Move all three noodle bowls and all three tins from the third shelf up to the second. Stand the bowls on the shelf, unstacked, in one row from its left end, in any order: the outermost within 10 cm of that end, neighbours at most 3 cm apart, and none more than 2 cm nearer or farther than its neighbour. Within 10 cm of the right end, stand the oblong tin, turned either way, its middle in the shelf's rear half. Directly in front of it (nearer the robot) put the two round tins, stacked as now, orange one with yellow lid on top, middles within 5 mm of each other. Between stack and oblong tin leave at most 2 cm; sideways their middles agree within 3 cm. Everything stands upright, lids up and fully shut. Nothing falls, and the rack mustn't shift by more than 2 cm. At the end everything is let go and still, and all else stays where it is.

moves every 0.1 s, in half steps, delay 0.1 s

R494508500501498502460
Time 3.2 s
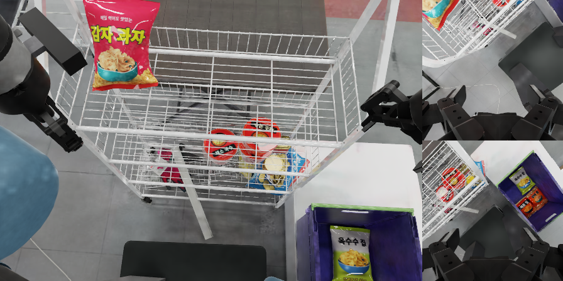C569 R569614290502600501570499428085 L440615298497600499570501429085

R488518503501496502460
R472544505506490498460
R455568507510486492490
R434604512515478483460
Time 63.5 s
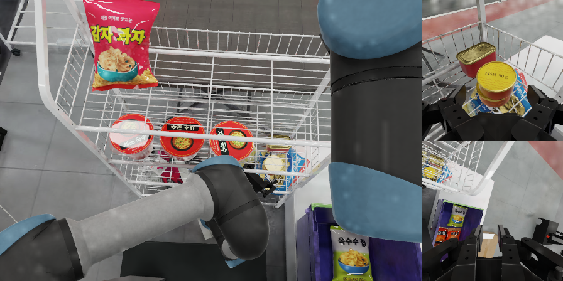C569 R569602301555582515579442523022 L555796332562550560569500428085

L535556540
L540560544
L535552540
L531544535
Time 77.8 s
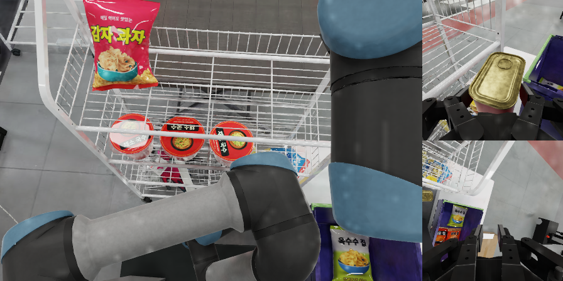C569 R569602301555582515579442523022 L552746299575550544550500414063

L519412574500462500490
L523448611500446500490
L527474642498432501490
L537494671500416500490
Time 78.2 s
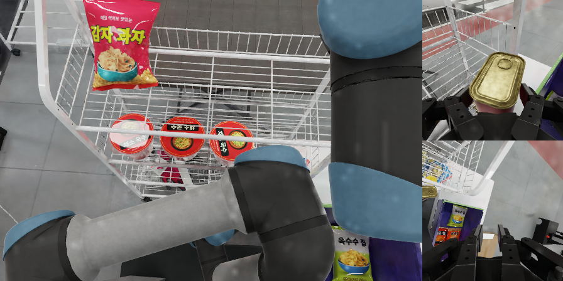C569 R569602301555582515579442523022 L554735307567550555563500422063

L545504691500402500490
L534506691500402500490
L524504687502406499490
L515508660502430499490
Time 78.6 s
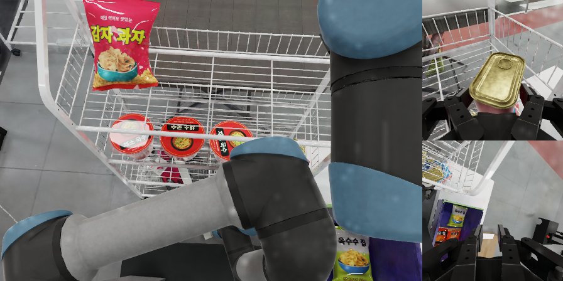C569 R569602301555582515579442523022 L559736328543551575587500451063

L512514636502450499490
L508520600502470499490
L508526572502484499490
L502528549500492500490
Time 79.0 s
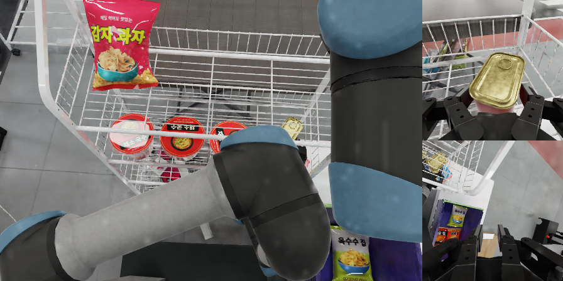C569 R569602301555582515579442523022 L561738345524550583596500473063

L499526530
L497520519
L496514510
L494510507
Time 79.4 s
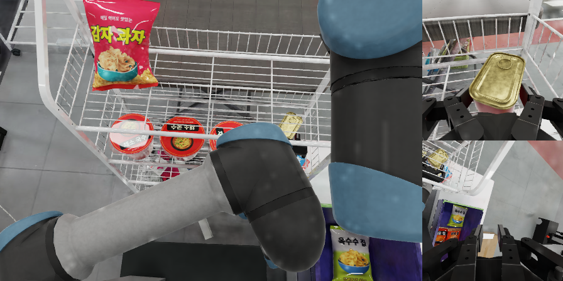C569 R569602301555582515579442523022 L562740350522550584597499475063

L494508502
L494506502
L496504500
L497502499
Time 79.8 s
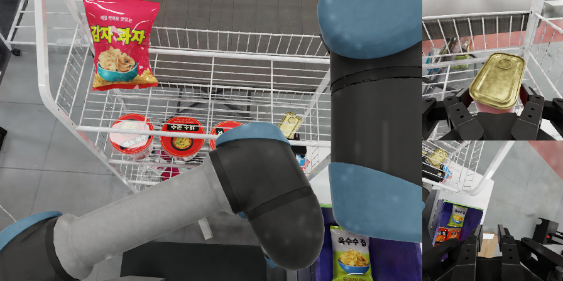C569 R569602301555582515579442523022 L562741350522550584597500475063

hold
hold
L499500498500500500521
L499500498500500500521
L499500496500500500521
